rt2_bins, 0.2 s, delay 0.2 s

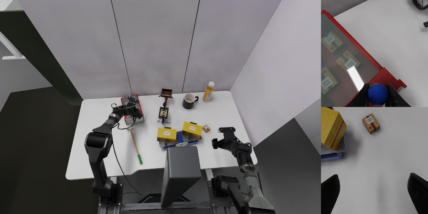R 212 -324 177, 52 2 -86, 3 -100 -1, 82. L 471 167 116, 48 -30 -83, -52 -86 1, 17. Camera -127 34 1072, 55 -3 -84, -5 -100 0

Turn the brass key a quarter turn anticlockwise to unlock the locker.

0 128 128 128 128 128 128 44 127 128 128 128 129 154 255
